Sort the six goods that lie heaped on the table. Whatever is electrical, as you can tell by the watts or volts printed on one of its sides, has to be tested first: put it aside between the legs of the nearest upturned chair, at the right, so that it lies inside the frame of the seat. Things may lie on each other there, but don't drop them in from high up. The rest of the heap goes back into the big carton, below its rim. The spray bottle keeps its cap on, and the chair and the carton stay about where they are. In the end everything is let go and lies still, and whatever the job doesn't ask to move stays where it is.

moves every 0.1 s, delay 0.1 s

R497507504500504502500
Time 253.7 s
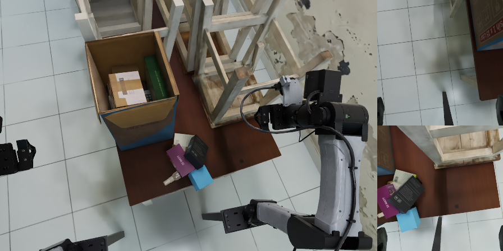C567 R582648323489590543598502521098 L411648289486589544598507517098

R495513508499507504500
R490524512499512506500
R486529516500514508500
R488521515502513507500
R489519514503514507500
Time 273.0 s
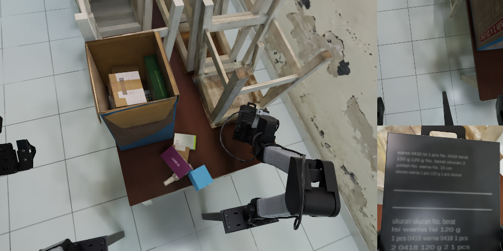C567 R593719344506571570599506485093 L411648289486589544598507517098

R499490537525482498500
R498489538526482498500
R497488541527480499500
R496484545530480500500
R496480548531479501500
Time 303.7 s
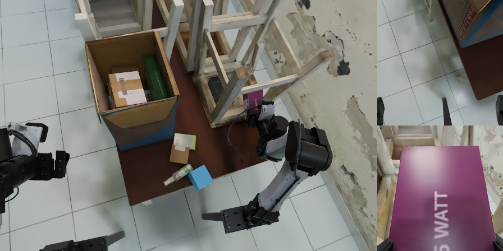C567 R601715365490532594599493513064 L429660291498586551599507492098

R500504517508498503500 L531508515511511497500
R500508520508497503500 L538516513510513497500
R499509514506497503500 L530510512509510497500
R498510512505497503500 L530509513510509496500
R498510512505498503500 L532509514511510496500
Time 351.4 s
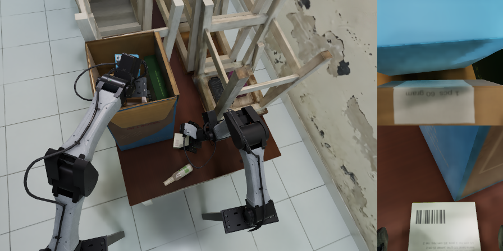C567 R523759338427569504507501600097 L470690367490583555600508505080

R497509509502501501500 L500501499499500500518
R497516507 L500501499499500500511
R497521503
R497519501
R497514503502501501500
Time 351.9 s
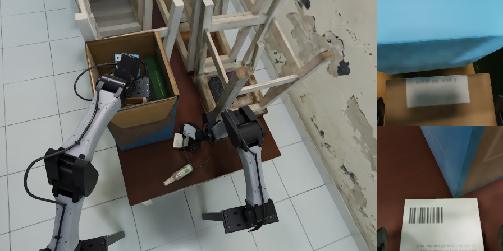C567 R523765339428569503507503600097 L470691367490583554600508505097

R497509504 L500494500501500500500
R496506504502501501500 L500487500502500500500
R496503504 L500478500504500500500
R497501504 L500469501505500500500
R497500504 L500463500506500500500
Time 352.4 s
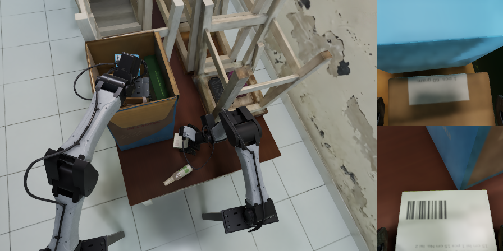C567 R523768338428569503507503600097 L470689367490583554600508505097

R496500504 L500458500507500500500
R497500504502501501495 L500463499506500501500
R497500504502501501495 L500465497506500501500
R497500503502500500490 L500473498505500501500
R497500502501500500490 L498481497503500502500
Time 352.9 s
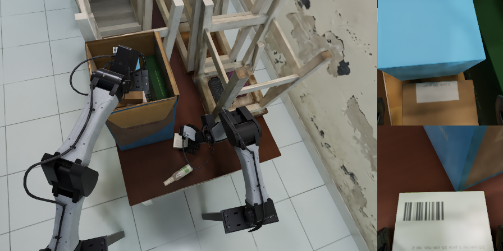C567 R523768339427569504507502600091 L471680368492580559600506505097

R498500501501500500490 L498481497504500502500
R499501500500500500490 L499481498504500502500
R501501500500500500490 L500483499504500502500
R501501499500500499490 L499483499504499502500
R502495495500500499490 L498483499504499501500
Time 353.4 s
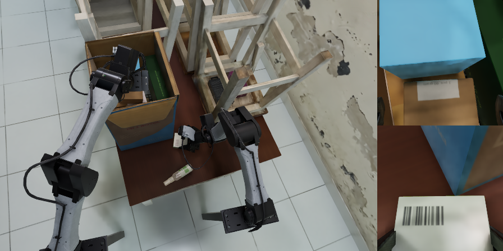C567 R522768339427568504507501600073 L470679368491581559600507505097

R503489491500500499490 L497484499504499501500
R504483485500500499490 L499484499504499500500
R505478481500500499495 L499487499503500500500
R503474486501500499495 L500495500
R500472496503501500495 L501503501
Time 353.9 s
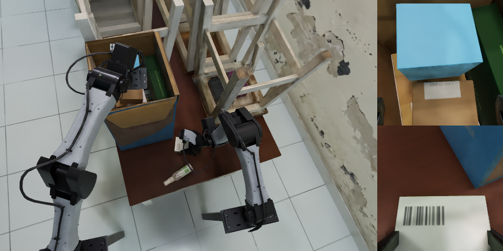C567 R524768332428569502507505600069 L469674367490578562599508506097

R498471504505501501505 L502507501
R499472505505501501500 L502507501
R499475504505501501500 L502507501
R499476502505500501500 L501507501
R499476502505500501500 L501507501
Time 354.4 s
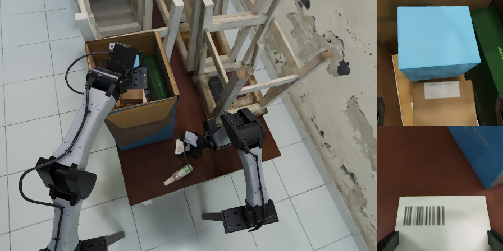C567 R524763329428569502507506600069 L469673367490578562600508506097

R499476503505500500500 L501507501
R498477505505500501500 L501505502
R498480506505500501500 L501503502
R498483506504500500500 L501503502
R499484506504501500500 L501503502
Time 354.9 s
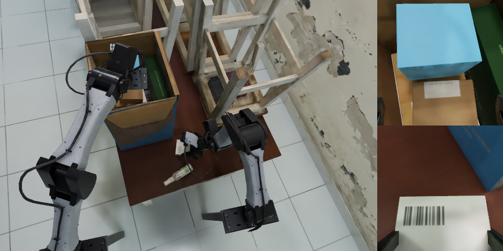C567 R524761328428569502507505600069 L469674367490578561599508506097

R499484506504501500500 L501503501
R499483507504501500500 L501503501
R498485508504500501500 L501503501
R498490506503500501500 L501503501
R500498501 L501503501
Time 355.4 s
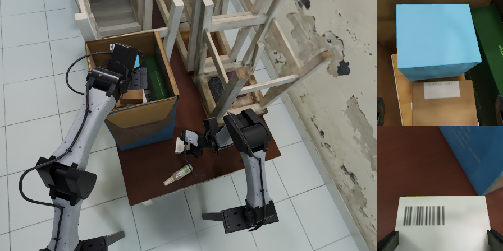C567 R524757329427568504508502600069 L469674367490578562599508506097

R501501499 L501503501
R501501498 L501503501
L500503501
hold
hold
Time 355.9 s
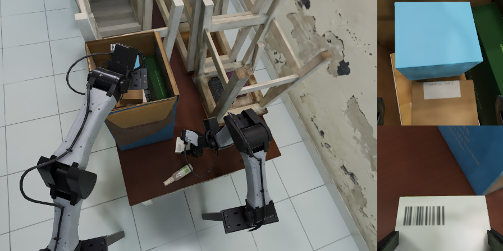C567 R524757329427568504508502600070 L469675367490579561599508506097

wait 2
R508498503501503500500 L502485496503501499500
R515496506502506501500 L504471491505502499500
R515495507502506501500 L504469490505502499500
R525491513503510501500 L504463486506502499500
R534488517504514501500 L502457483507502498500
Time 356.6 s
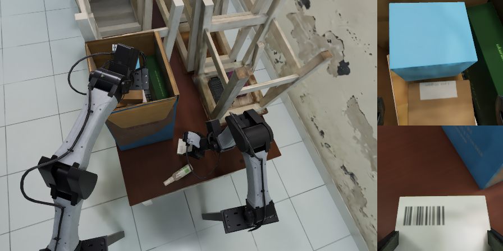C567 R527757328427569506510502599070 L471674367491578562600508505097

R533488515504513501500 L500457483507502498500
R536489516504514502500 L501452482508502498500
R537489517504514502500 L503451481509502498500
R542488516503516502500 L505451478509503498500
R532489514503512502500 L504458481507502498500
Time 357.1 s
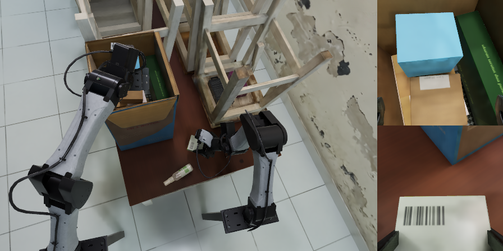C567 R541754331429568521528500596070 L473666362493575566600507502097

R531488514504512502500 L505455477508503498500
R534488514504513503500 L506454472508503498500
R541487514503515503500 L509451466508504498500
R534488514503512503500 L507453472509503498500
R531487515504511504500 L507460469508502498500
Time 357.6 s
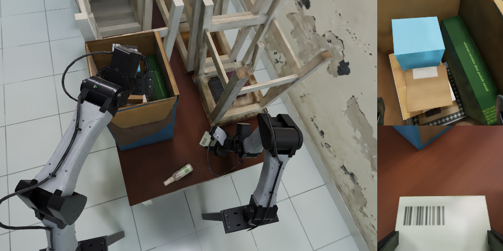C567 R556751335434567535546498589070 L478655354498572570600506497097

R532486515504511505500 L507471466505501499500
R537485515503513505500 L510476461504501500500
R531486513503511505500 L507475469504500499500
R529484515504510506500 L505478468504499499500
R529484516505510507500 L503483467503497499500
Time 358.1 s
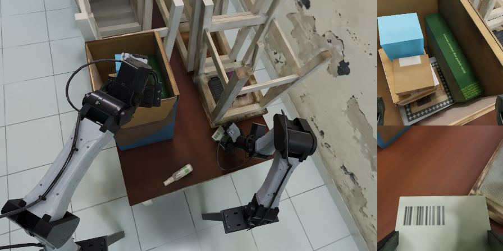C567 R570747341440564548560496580070 L486650343503570571599506490097

R535482519505511508500 L504489461502497499500
R530483518505509506500 L502486469502496499500
R527480525507508507500 L502485469503496498500
R527477530509507509500 L500485469503496498500
R531476534510508510500 L500488464503496498500
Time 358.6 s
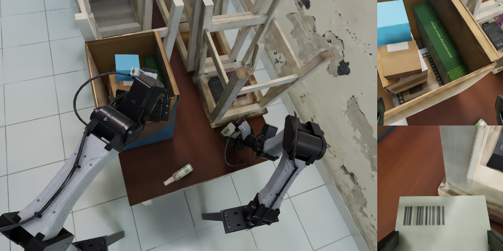C567 R581744345444560558570498571070 L491651333504571570599507487097

R532476539511508511500 L505492463503498497500
R526479540511506513500 L507498464503499497500
R517485534509503513500 L504500472504499497500
R512493533507503513500 L503508479503500498500
R509497534505504512500 L503514483503501498500
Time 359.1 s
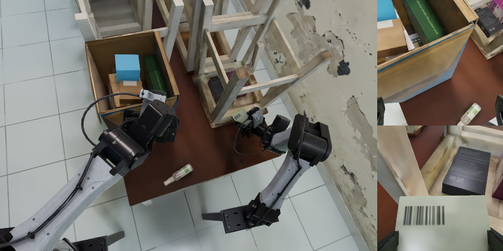C567 R591735360445545571578496563070 L498656320507573568598507483097

R510496540505506511500 L505519483503503498500
R507497530504504508500 L502508487504501497500
R502500531503505506500 L504507489504503496500
R496505533501506505500 L506508489504505496500
R493509540500508503500 L507518486503507497500
